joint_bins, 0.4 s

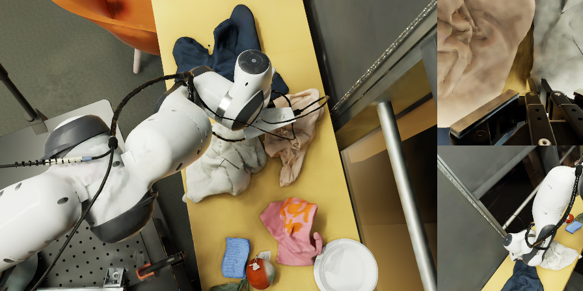R joints 6 77 14 -68 -35 137 -56, 670 167 23, 0 -17 -98, -100 -6 1, 9. Camera 480 -92 1316, 6 17 -98, 94 -33 0

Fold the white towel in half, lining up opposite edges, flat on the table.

90 98 148 72 127 168 104 0
